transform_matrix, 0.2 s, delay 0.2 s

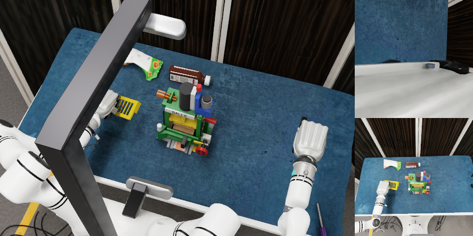R 425 -386 281, 45 31 -84, 88 1 48, 47, tips -14 70 142, -26 132 141, -27 81 80, -45 84 77, -63 89 72. L 430 235 99, 26 -16 -95, 95 -14 29, 20, tips 11 81 138, 24 120 137, 30 85 81, 49 88 78, 67 93 74. Camera -295 -242 1502, 47 16 -87, 31 -95 0
right matrix: -0.154 0.879 0.451 0.425 0.952 0.010 0.306 -0.386 0.264 0.476 -0.839 0.281; gripper: 0.047; thumb: -0.014 0.070 0.142; index: -0.026 0.132 0.141; middle: -0.027 0.081 0.080; ring: -0.045 0.084 0.077; little: -0.063 0.089 0.072
left matrix: 0.177 0.949 0.263 0.430 0.977 -0.137 -0.163 0.235 -0.118 0.285 -0.951 0.099; gripper: 0.020; thumb: 0.011 0.081 0.138; index: 0.024 0.120 0.137; middle: 0.030 0.085 0.081; ring: 0.049 0.088 0.078; little: 0.067 0.093 0.074

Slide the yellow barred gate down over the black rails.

right matrix: -0.153 0.879 0.451 0.425 0.952 0.009 0.305 -0.386 0.264 0.476 -0.839 0.281; gripper: 0.053; thumb: -0.014 0.071 0.142
left matrix: 0.132 0.986 0.101 0.434 0.907 -0.079 -0.415 0.215 -0.401 0.146 -0.904 0.146; gripper: 0.000
